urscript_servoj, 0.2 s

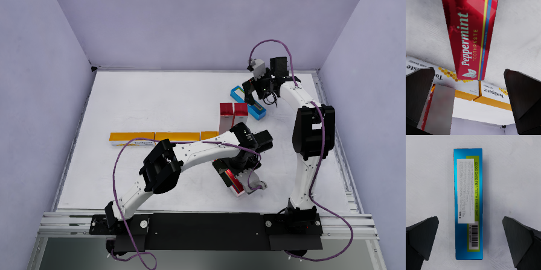R joints 4 124 98 -24 -23 -25, 535 -212 99, 56 44 -70, 62 -78 0, 91. L joints -67 130 118 -76 1 81, 205 -88 92, -1 0 -100, -53 85 0, 91. Camera -160 6 960, 49 1 -87, 0 -100 -1
servoj([0.0727, 2.1670, 1.7189, -0.4256, -0.4101, -0.4363]) # right
rq_move(0) # right
servoj([-1.1708, 2.2727, 2.0631, -1.3267, 0.0126, 1.4164]) # left
rq_move(2) # left

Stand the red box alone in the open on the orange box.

servoj([0.0714, 2.1707, 1.7229, -0.4311, -0.4143, -0.4316]) # right
rq_move(1) # right
servoj([-1.1744, 2.2725, 2.0323, -1.2926, 0.0085, 1.4098]) # left
rq_move(1) # left
